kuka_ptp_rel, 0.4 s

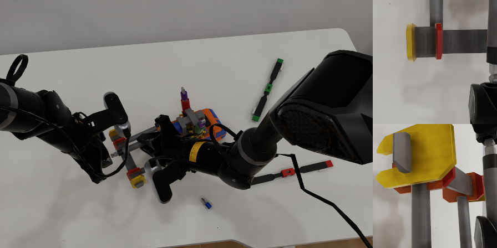R joints 42 144 -60 -14 -55 -73, 349 72 106, 52 73 -44, 48 17 86, 13. L joints -19 118 -53 -30 19 78, 321 156 109, 9 -23 -97, -94 -35 -1, 16. Camera 19 24 718, 51 -6 -86, -11 -99 0

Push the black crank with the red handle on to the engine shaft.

R: PTP_REL {A1 0.00, A2 0.01, A3 0.00, A4 0.04, A5 0.06, A6 0.01}
R: GRIP(3.3)
L: PTP_REL {A1 -0.91, A2 0.43, A3 -1.11, A4 1.29, A5 0.38, A6 -2.17}
L: GRIP(0.0)
